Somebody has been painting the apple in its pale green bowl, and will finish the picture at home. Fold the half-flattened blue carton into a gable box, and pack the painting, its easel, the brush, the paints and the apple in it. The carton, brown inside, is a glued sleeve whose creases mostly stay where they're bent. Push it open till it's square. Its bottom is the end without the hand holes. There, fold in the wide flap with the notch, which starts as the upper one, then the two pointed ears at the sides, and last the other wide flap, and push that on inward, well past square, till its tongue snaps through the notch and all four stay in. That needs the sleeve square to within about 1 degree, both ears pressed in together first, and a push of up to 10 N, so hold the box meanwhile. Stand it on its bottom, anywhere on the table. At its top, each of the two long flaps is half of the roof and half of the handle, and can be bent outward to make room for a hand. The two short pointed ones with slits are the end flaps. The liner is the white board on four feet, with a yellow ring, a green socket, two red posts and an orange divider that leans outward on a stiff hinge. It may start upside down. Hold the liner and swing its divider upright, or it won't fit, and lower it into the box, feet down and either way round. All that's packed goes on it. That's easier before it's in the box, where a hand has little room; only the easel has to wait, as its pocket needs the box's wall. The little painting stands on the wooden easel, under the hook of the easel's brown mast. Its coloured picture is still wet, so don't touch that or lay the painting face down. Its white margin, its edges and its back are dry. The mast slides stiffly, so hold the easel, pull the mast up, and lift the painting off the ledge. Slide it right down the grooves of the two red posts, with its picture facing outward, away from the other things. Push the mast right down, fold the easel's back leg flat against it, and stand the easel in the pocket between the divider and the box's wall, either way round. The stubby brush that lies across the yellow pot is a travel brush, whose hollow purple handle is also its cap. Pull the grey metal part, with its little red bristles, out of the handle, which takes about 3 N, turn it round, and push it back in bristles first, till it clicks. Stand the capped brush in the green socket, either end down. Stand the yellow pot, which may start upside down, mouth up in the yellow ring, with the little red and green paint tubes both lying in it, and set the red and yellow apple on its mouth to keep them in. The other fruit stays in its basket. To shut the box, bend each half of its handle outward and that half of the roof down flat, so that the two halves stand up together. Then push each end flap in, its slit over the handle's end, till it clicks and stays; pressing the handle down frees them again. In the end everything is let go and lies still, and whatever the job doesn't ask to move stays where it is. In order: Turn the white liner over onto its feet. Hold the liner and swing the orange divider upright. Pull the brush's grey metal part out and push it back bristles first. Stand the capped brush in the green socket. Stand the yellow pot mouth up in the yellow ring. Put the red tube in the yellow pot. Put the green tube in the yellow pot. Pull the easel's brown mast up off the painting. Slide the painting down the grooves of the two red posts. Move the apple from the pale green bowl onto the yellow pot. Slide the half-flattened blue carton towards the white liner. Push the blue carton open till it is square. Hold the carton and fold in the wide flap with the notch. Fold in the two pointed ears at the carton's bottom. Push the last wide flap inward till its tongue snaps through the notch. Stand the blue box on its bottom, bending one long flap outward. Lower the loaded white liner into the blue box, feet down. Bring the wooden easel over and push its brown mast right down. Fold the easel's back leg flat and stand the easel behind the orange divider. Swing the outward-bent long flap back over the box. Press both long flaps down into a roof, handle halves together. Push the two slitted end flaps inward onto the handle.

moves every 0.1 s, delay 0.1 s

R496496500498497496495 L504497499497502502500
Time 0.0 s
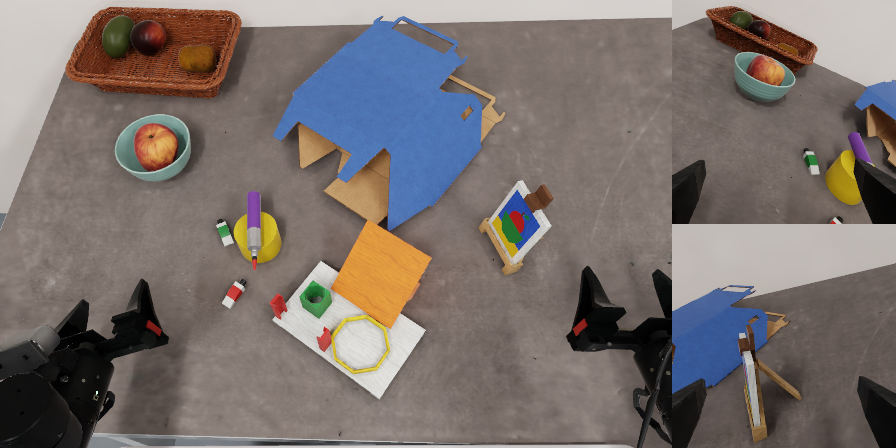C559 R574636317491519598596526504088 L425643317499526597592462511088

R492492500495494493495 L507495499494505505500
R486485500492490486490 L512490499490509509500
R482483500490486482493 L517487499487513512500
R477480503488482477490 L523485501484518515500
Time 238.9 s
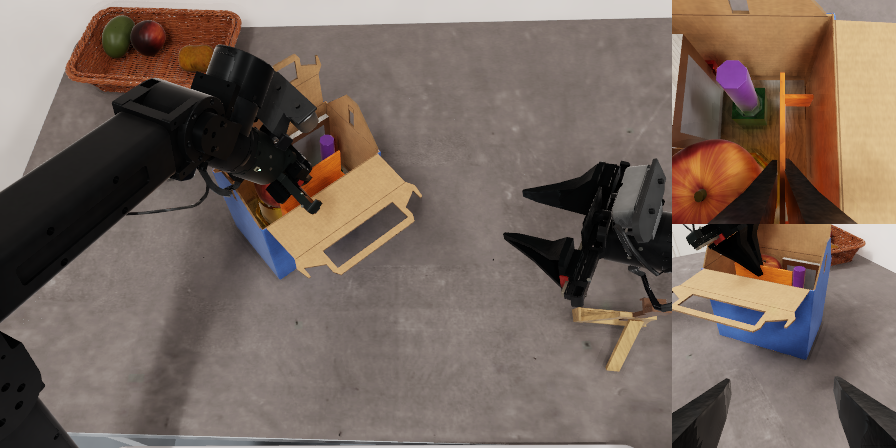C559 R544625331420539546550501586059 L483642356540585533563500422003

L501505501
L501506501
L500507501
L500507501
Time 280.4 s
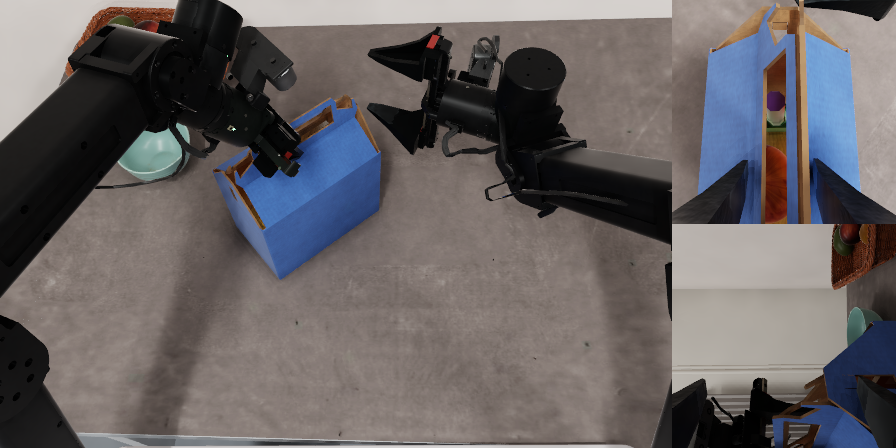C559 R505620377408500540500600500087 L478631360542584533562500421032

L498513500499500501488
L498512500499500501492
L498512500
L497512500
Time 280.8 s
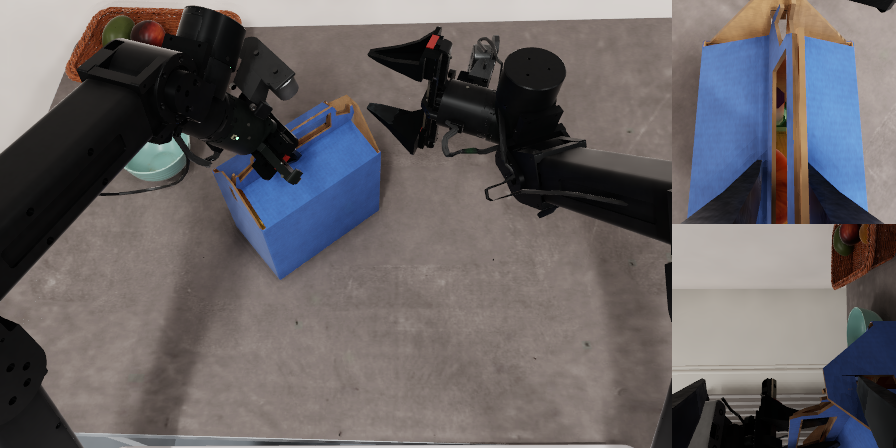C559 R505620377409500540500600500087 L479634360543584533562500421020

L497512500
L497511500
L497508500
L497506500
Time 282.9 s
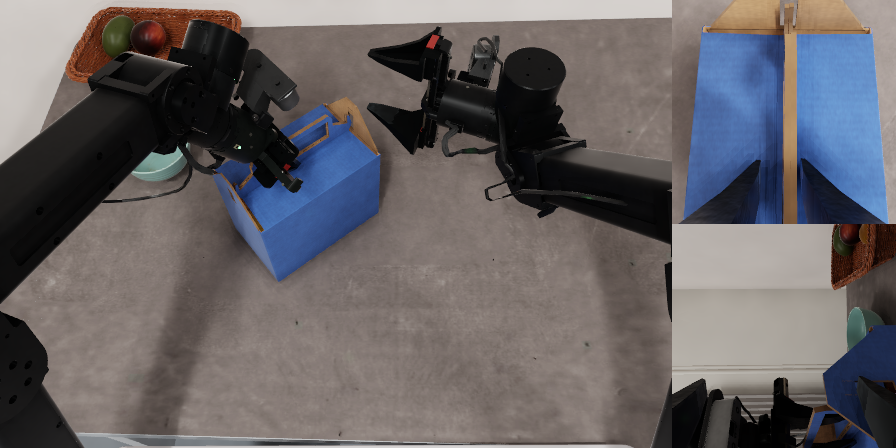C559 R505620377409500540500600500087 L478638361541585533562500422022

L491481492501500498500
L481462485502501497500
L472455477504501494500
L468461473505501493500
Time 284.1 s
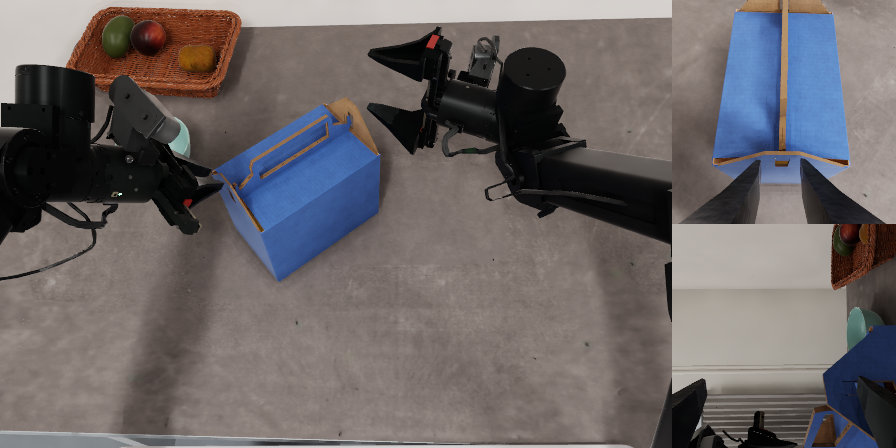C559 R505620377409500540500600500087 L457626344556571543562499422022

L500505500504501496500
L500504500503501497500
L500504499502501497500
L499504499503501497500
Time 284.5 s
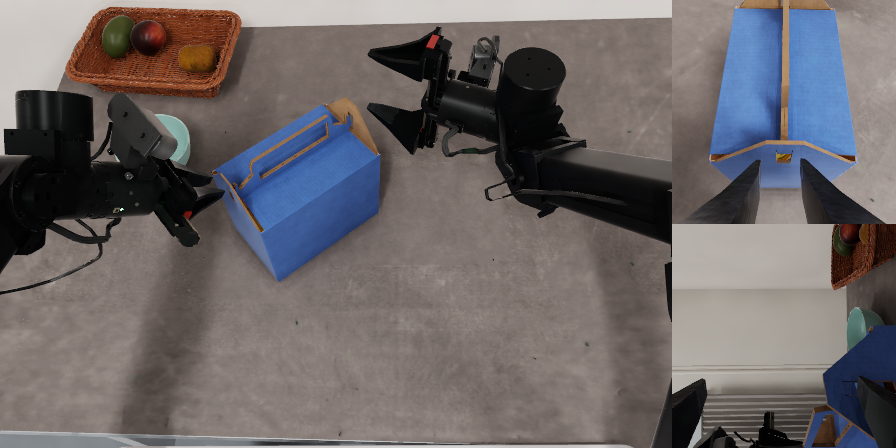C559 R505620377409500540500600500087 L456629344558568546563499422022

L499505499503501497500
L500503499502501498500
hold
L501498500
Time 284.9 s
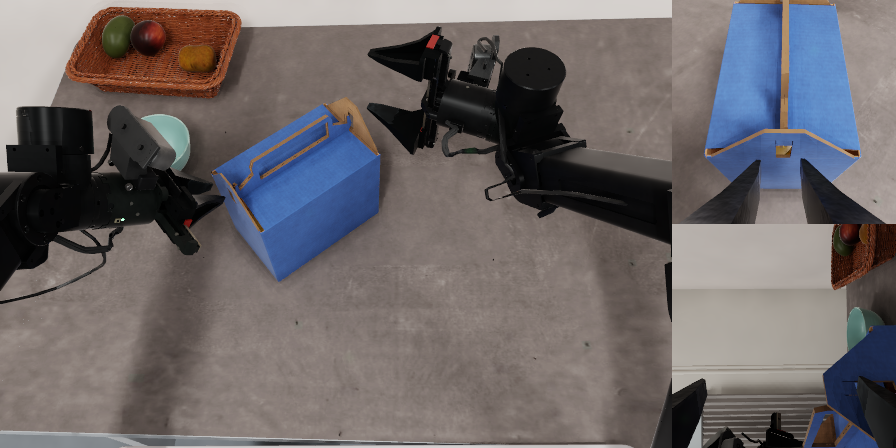C559 R505620377409500540500600500087 L456631344559566547563499422022

L501498499
L501498499
hold
hold
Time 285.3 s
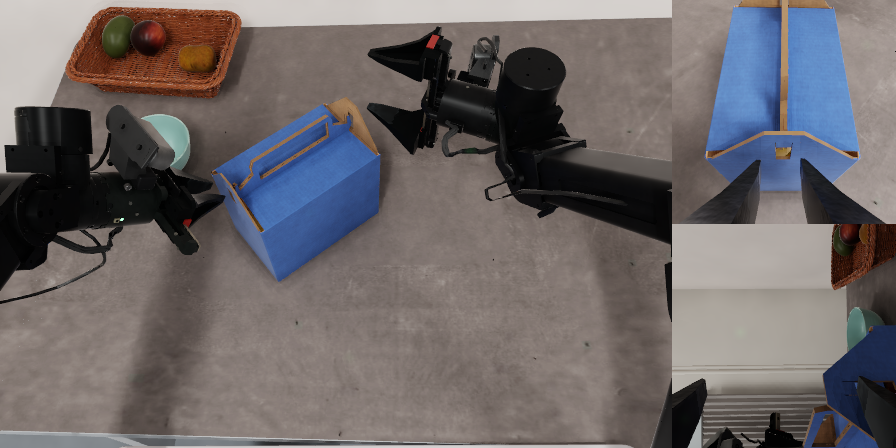C559 R505620377409500540500600500087 L456631344560565547562499422022

hold
R497500496 L505500504
R493500492 L511501507500501499500
R490500489 L514501510
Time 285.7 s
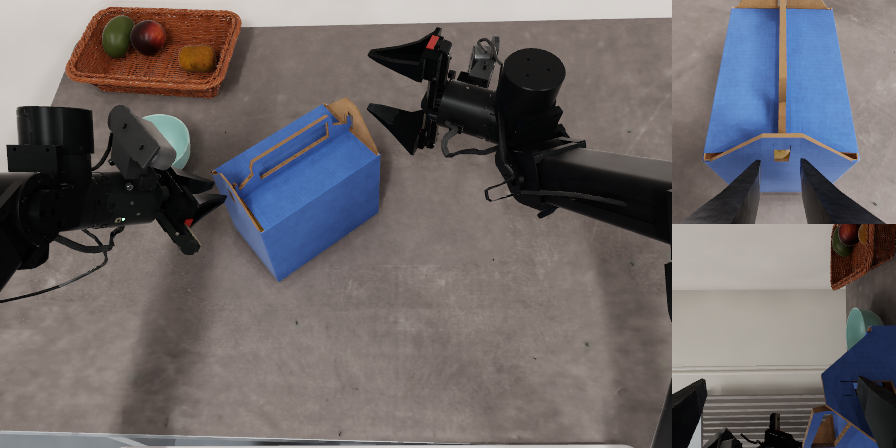C559 R504621376409501541501600499087 L458631344561565546561499421022

R489497488 L513500512
R493496492 L507499509
R495496494 L506500508
R494497494 L506501508
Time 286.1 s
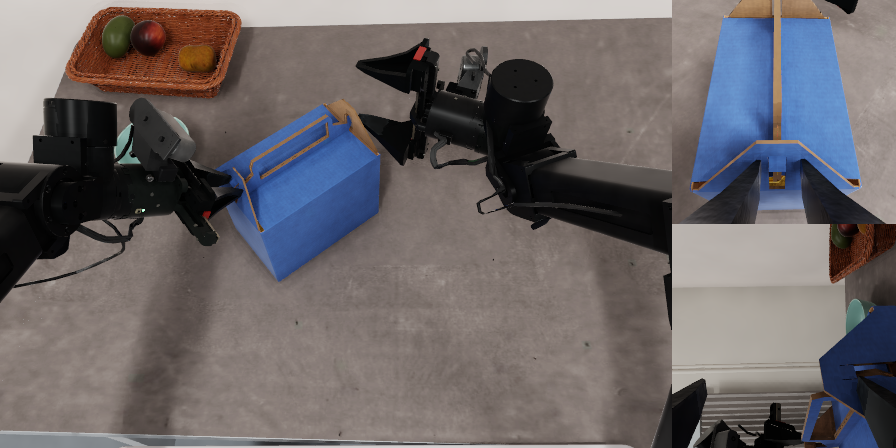C559 R501621373409501541500600499087 L462632347561565545561498421022

R493498494 L507503509
R494498494 L505502507
R494498494 L502500505
R493499493 L500498503
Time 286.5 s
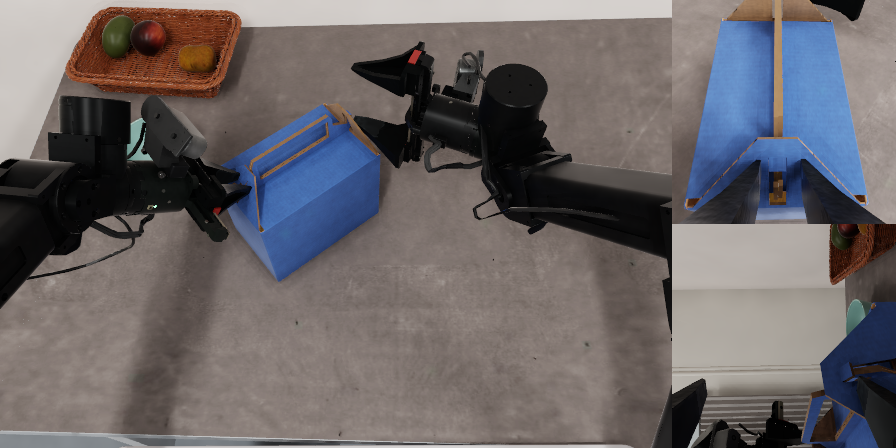C559 R499621372409501542501600499087 L464633348561565545561498420022

R492500492 L500499503
R493500493 L500499503
R496499494 L500499503
R498498496 L500499502
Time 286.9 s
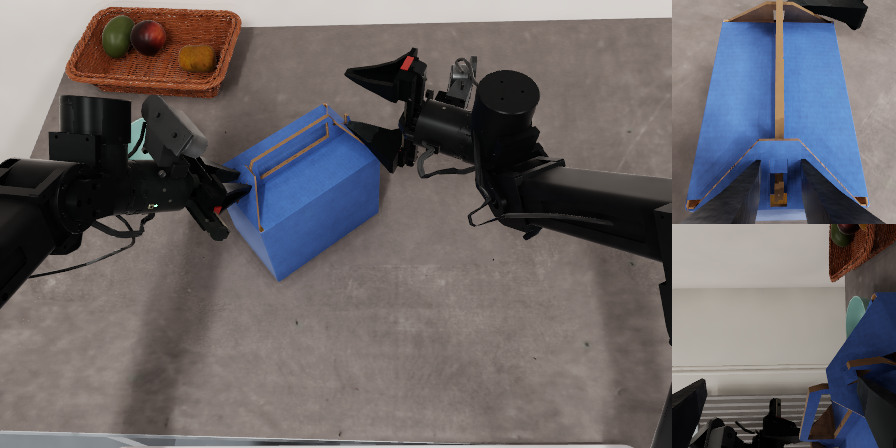C559 R498622371409501542500600499087 L464633349561565546561499421022

R498498496
R498498497
R498498497
R499499497
R499499497
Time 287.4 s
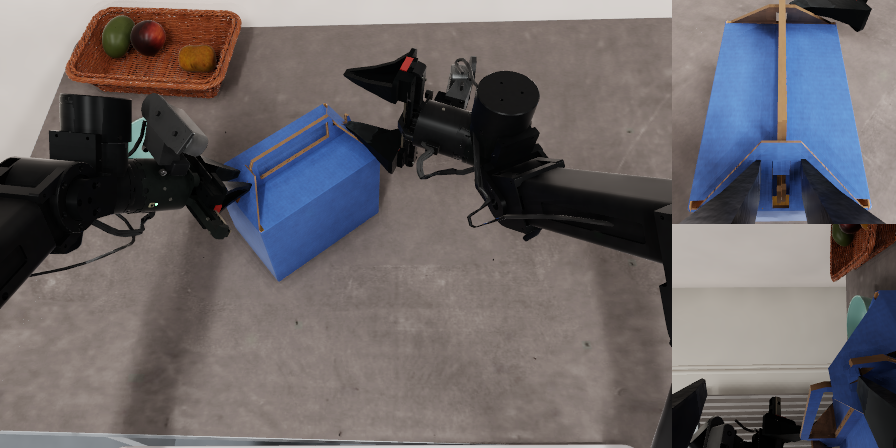C559 R497621370409500542500600500087 L464633349561565546561499421022

R499500498
hold
R512499506 L488498491
R525497512 L476495483
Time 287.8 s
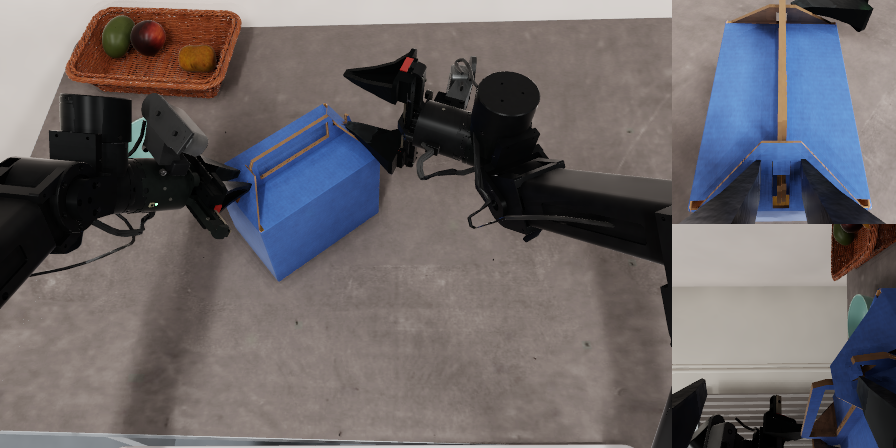C559 R498621370408500540500600500087 L463632349561564547561500421022

R529497516 L474496479
R532499508 L477492477499502500535
R532501498 L480488476498502500535
R531500494 L481485478498502500521
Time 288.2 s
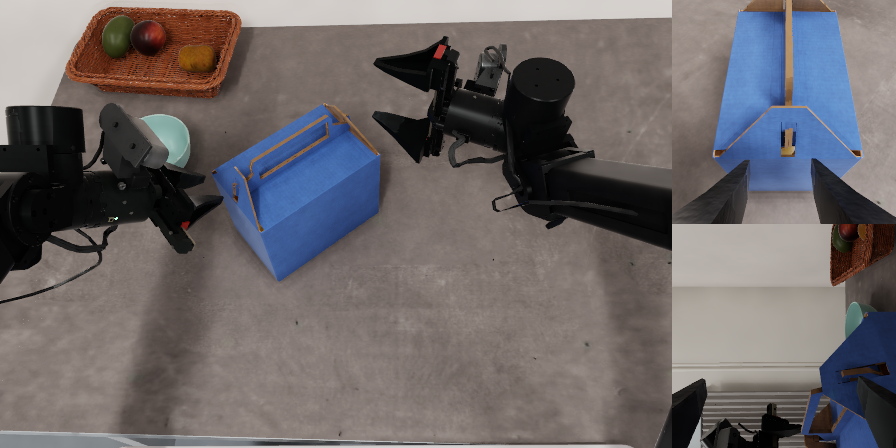C559 R509621372408501540501600499087 L453628342559564548563501422052

R520497497 L489491486
R515498496 L493492488499502499532
R515499495 L493491488499502499532
R517498496 L493488489499501499519
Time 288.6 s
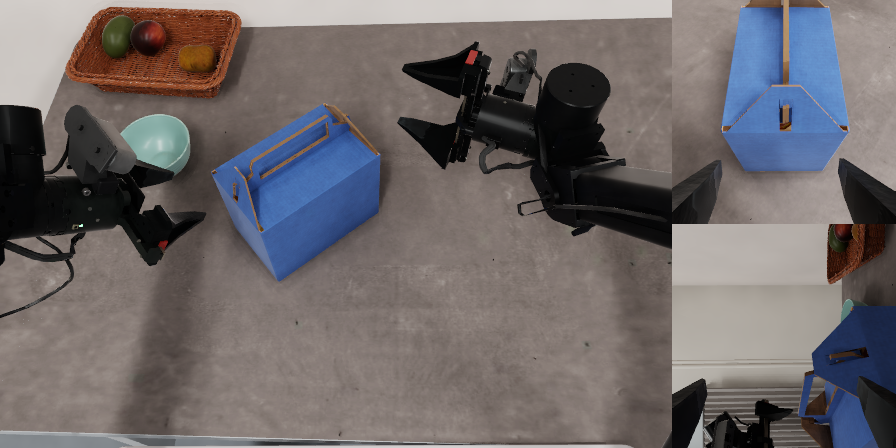C559 R516621370408501540500600500087 L448624339559565548562501421084

R514498498 L495490490
R511499498 L496493491
R510499498 L497494492
R510498499 L497494492
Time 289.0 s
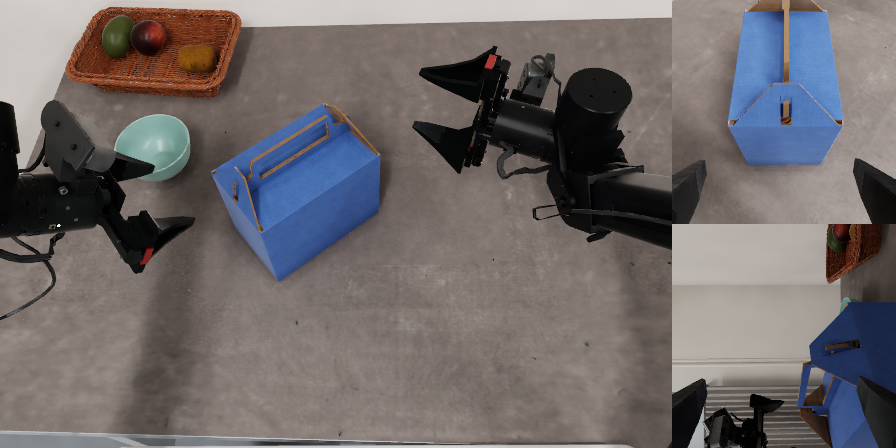C559 R520621368408500540500600500087 L446621337559565547562501422087

R510498499 L497494492
R510499499 L497494492
R508499500 L499495493
R505499501 L501498494
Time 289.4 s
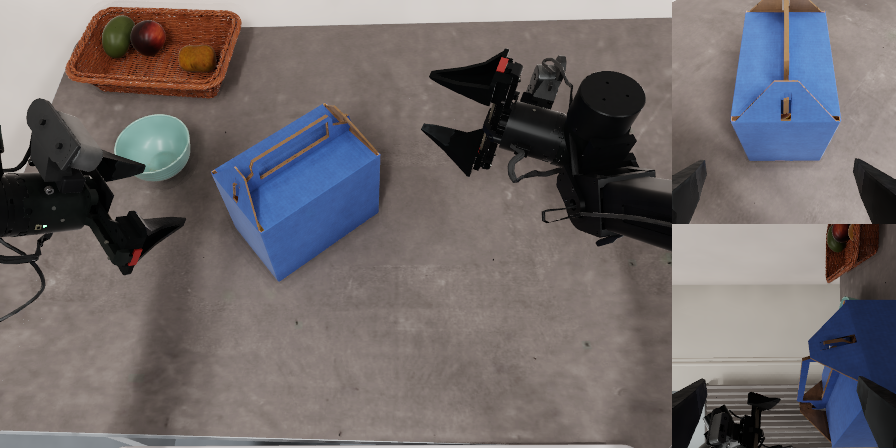C559 R522621367408500540500600500087 L444619336559565547562501422087

R503498502 L501499495
R503498502 L502499496
R503498502 L502500496
R503499502 L501500496
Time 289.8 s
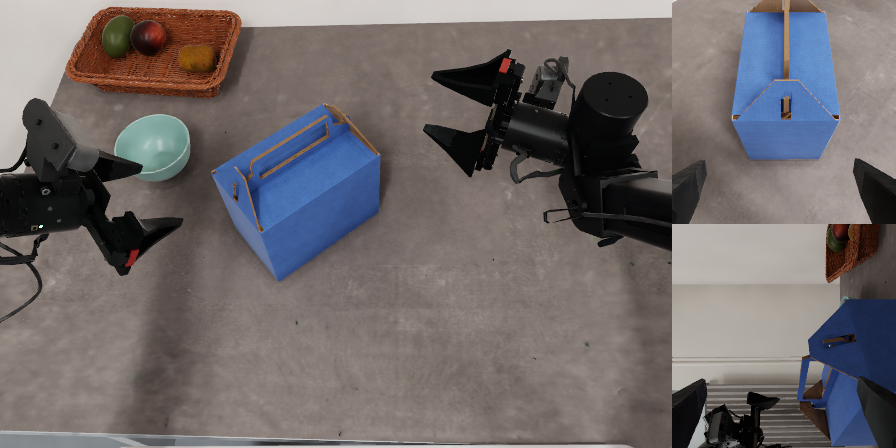C559 R523620367408500540500600500087 L444619335559565547562500421087

R502499502 L501499497
R501499502 L501500498
hold
hold
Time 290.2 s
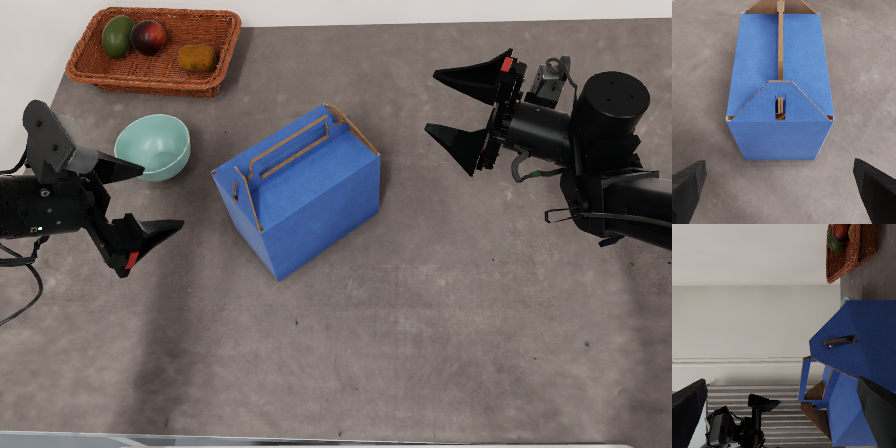C559 R523620367408500540500600500087 L445618335560565546561500421087

hold
hold
hold
hold
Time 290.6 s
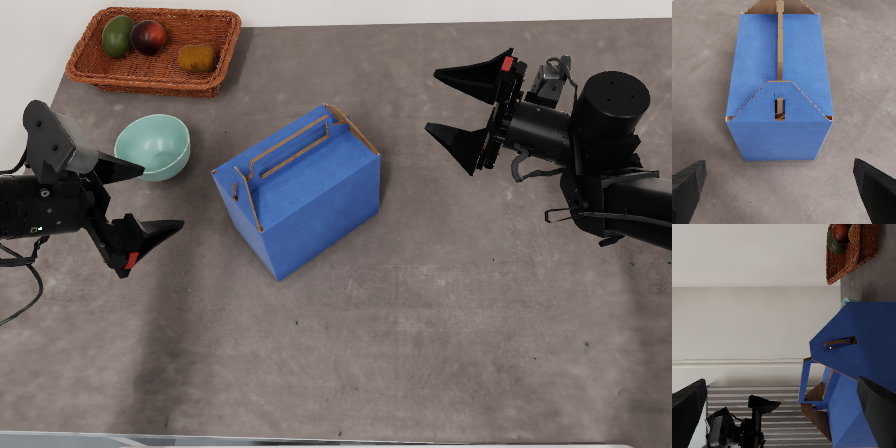C559 R523620367408500540500600500087 L445618334560565546561499421087

hold
hold
hold
hold
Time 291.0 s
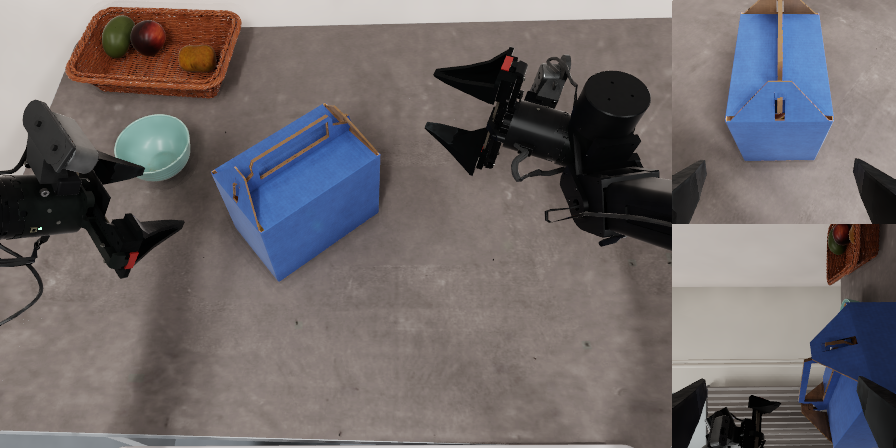C559 R523620367409500540500600500087 L445618334560565546561499421087

hold
hold
hold
hold
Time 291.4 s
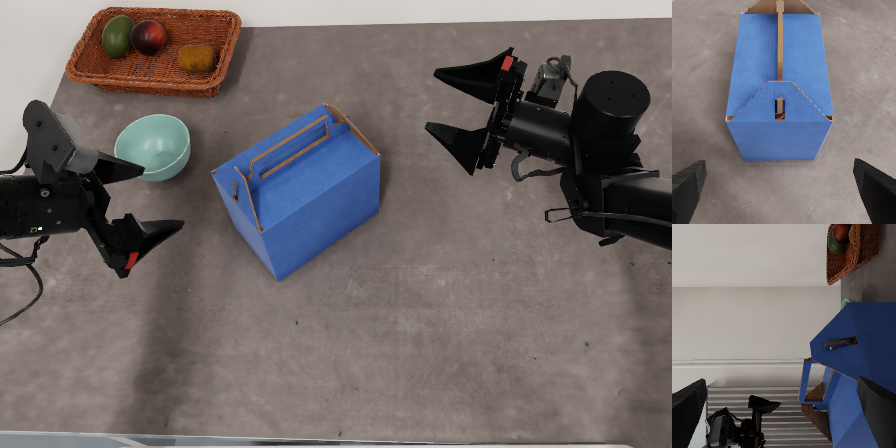C559 R523620367409500540500600500087 L445618334560565546561499421087

done
